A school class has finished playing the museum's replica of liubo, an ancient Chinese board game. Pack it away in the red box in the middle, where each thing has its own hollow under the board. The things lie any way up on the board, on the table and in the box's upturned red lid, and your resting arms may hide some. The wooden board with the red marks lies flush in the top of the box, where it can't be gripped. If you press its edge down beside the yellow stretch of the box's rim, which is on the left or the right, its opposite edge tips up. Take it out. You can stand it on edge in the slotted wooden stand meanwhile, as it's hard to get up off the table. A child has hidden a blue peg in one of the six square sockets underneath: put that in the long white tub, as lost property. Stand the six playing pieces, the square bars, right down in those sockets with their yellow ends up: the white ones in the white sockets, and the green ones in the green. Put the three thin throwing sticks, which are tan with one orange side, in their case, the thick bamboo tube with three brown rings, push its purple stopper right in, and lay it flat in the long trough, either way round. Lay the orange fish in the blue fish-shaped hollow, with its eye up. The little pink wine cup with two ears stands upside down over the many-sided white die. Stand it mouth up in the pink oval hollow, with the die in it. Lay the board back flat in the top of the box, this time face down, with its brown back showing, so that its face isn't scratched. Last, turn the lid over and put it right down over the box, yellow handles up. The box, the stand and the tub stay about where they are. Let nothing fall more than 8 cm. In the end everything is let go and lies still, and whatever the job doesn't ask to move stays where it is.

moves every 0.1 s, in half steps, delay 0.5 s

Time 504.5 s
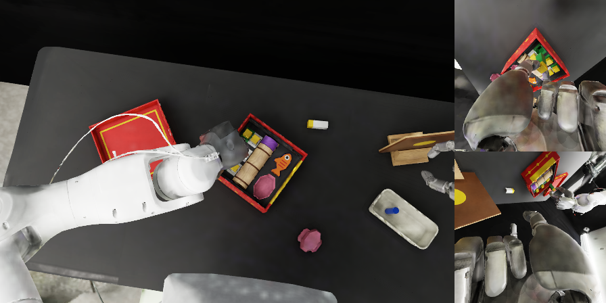C579 R600703279441577525460500408030e620647167 L498730288491599509561498580015e406663246

L500522500
L501524496
L502522498502500498490
L502520498
L502518498
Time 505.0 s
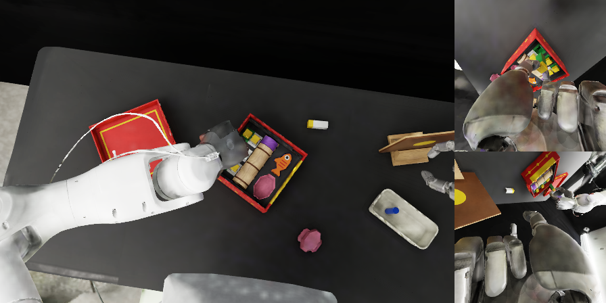C579 R600703279441577525460500408030e620647167 L498730288491599510561498579015e406663246

L502516500
L502510500
L502510500
L500512500
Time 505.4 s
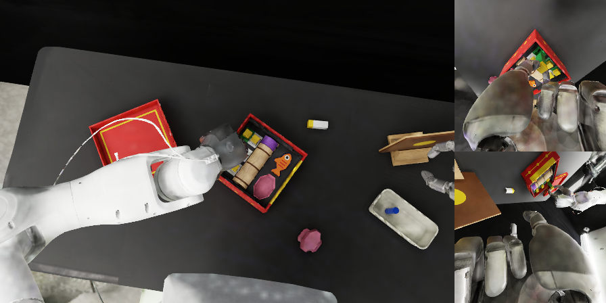C579 R600703279441577525460500408030e620647167 L498735288491599510561497579015e407664246

L500510498
L502508498
L502510500
L502510500
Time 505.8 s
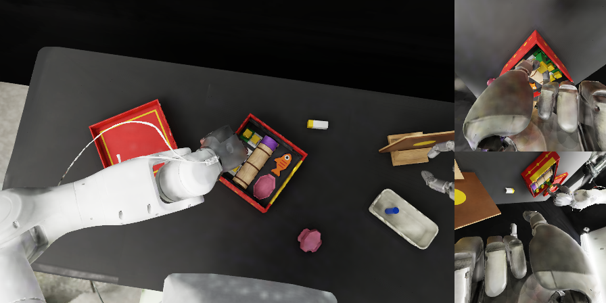C579 R600703279441577525460500408030e620647167 L498737288491599510561497579015e408666246

L500508498
L500506498
L500508500
L502508500
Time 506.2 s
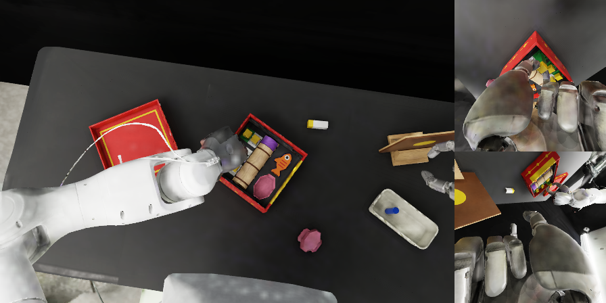C579 R600703279441577525460500408030e620647167 L498739288491599510561497579015e408666246

L502506498
L500506500
L500508500
L502508500
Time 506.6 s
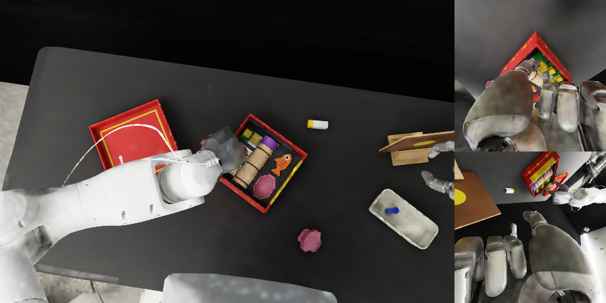C579 R600703279441577525460500408030e620647167 L498741288491599510561497579015e408667245

L500506500
L500506498
L500506498
L500506500
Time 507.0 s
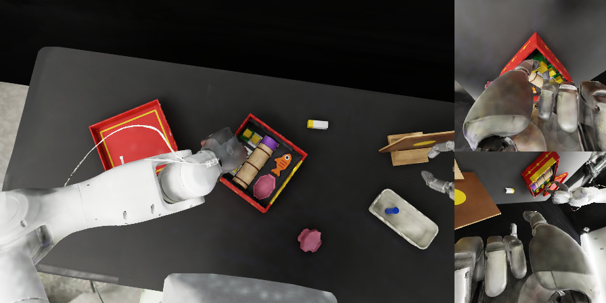C579 R600703279441577525460500408030e620647167 L498743288491599510561497579015e409667245

hold
hold
hold
hold
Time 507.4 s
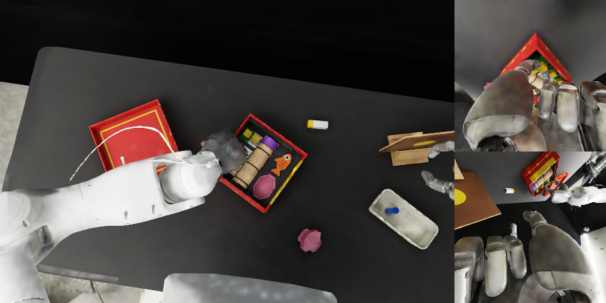C579 R600703279441577525460500408030e620647167 L498744288491599510561497579015e409668245

L502498500500502498515
L502496500500500498515
L500498500500500500513
hold
L500488500
L500476500
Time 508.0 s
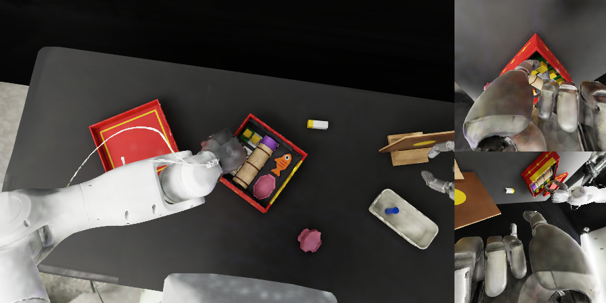C579 R600703279441577525460500408030e620647167 L499744288492599510561497579015e409668245

L498470500
L498478500
L498478502
L500474502
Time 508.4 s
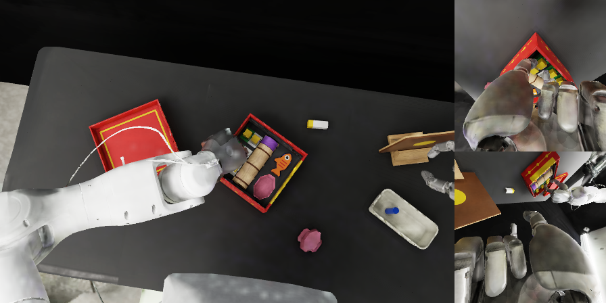C579 R600703279441577525460500408030e620647167 L499743287492599510561497579026e409667245

L500476502
L500488500
hold
hold
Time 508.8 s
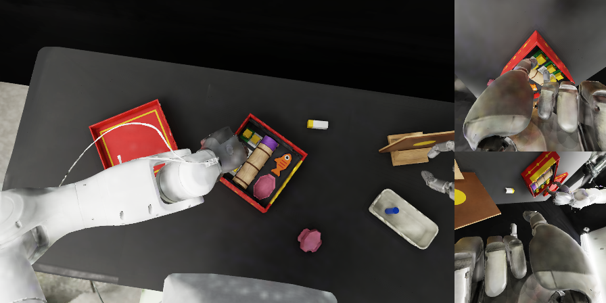C579 R600703279441577525460500408030e620647167 L499739287492599510561497579026e408666245

hold
R497508505498500500500e499508504
R487530518492502499500e493528521
R468552540487500496500e487552545
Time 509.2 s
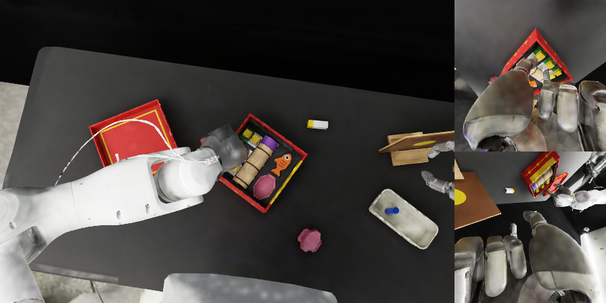C579 R600703279441577525460500408030e620647168 L499735287492599510561497579026e407665246

R443560560482496491500e478564571
R420556577481492485500e469562592
R409542583484488480500e463548606
R410522580488486476500e461530604
R426508567490488475500e464514589
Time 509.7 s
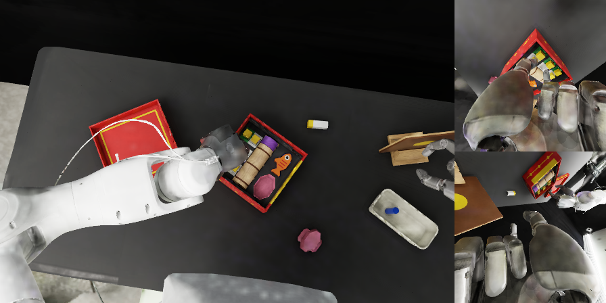C579 R598708282442579522459496409030e619651171 L499735287492599510561497579026e407665246

R455498544495492485500e475504557
R483496519499496494500e490500522
R496500503
hold
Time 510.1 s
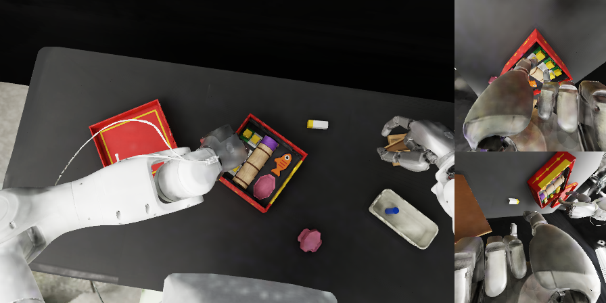C579 R582720296453588507464488407030e613662189 L499735287492599510561497579026e407665246

hold
hold
hold
R497522505499498494500e493504509
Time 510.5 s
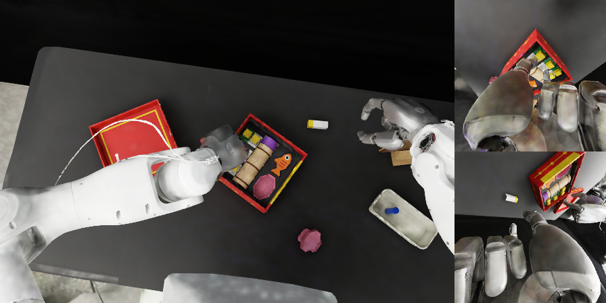C579 R574720304461592502468488406030e608664200 L499735287492599510561497579026e407665246

R480572516497494480500e472516537
R460620527494484465500e445526568
R447634533496474450500e423524586
R448612537500466443500e415516585
R460574539505468446500e423508570
R472536529506478464500e447502544
R486510515504490487500e479500518
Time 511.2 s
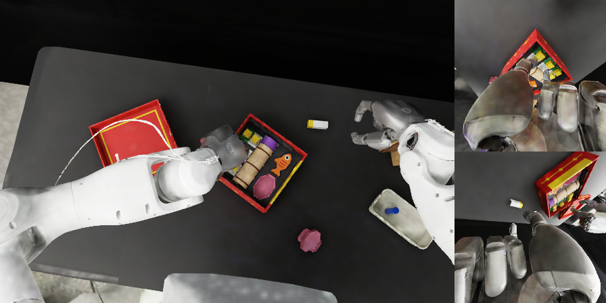C579 R572732306472596498470490405030e604665205 L499735287492599510561497579026e407665246

R497500505
hold
hold
hold
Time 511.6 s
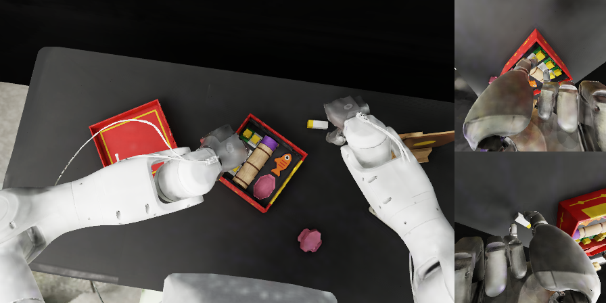C579 R564752312510599497488498401030e590669220 L499735287492599510561497579026e407665246

R499510504
R497522509
R495522507
R494520503
R498522500
R498516498
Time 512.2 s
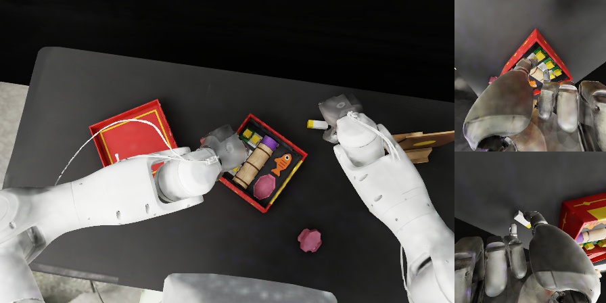C579 R564754314514599498490500400030e586669222 L499735287492599510561497579026e407665246

R498510498
R500506500500500500469
R500502500500500500469
R500500500500500500488
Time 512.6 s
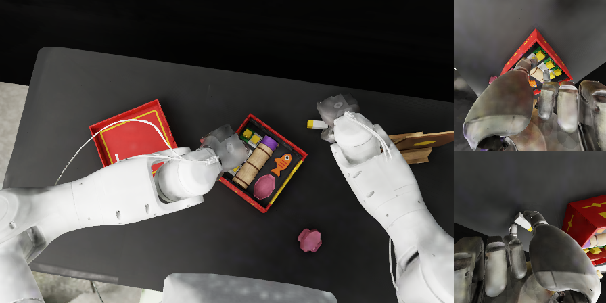C579 R563758315514599498490500400030e583670224 L499735287492599510561497579026e407665246

R500500500500500500488
R500500500500500500488
R500488500
R500476500
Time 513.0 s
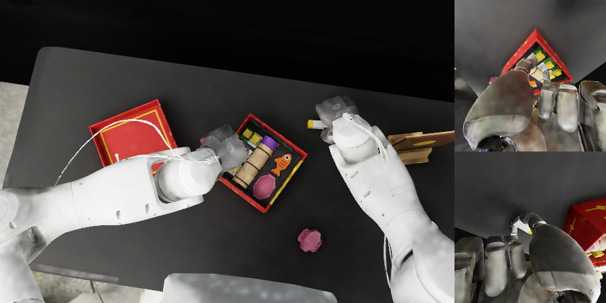C579 R563760315513599498490500400015e581671224 L499735287492599510561497579026e407665246

R504472501
R502472500
R502472500
R502476502
R502476502
R502472500
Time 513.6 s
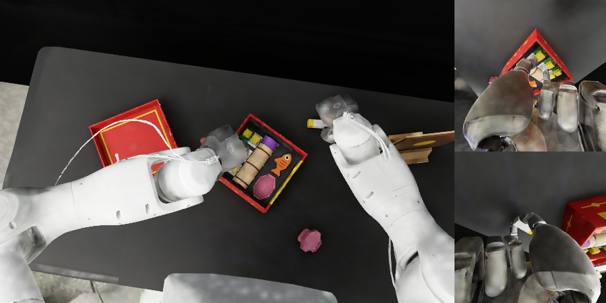C579 R563757315513599498491500400015e583670223 L499735287492599510561497579026e407665246

R504470499
R502472502
R502472502
R502476500
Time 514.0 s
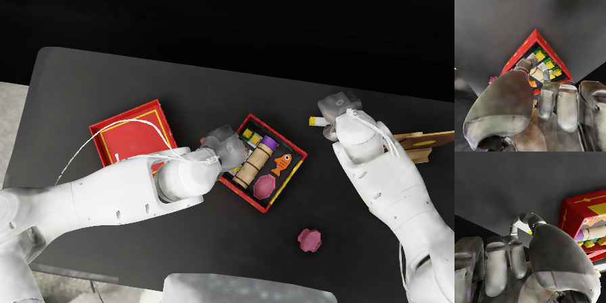C579 R563751315513599498491500400015e587668223 L499735287492599510561497579026e407665246

R502488500
hold
hold
hold
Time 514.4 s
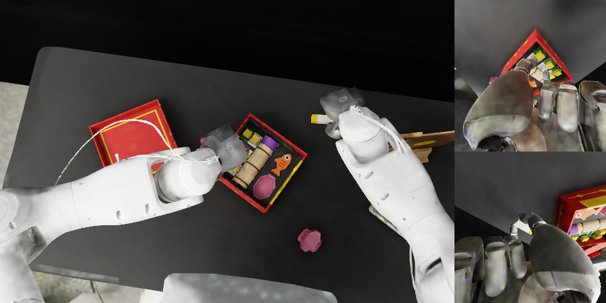C579 R563745315513599498491500400015e590666222 L499735287492599510561497579026e407665246

R482500489495500509490e503504495
R434496460486498535490e509514482
R384478426475494565490e516528465
R356438407468490587490e520536450
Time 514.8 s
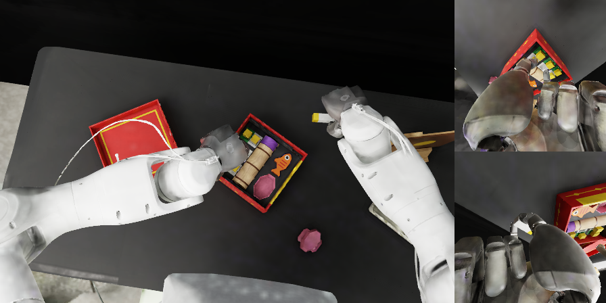C579 R563743315513599498491500400015e591665221 L499735287492599510561497579026e407665246

R357388401470484596490e522536441
R386346404478480597490e524532437
R428332413488482587490e522526439
R464354429493484568490e518520448
R488410455497488541490e509512470
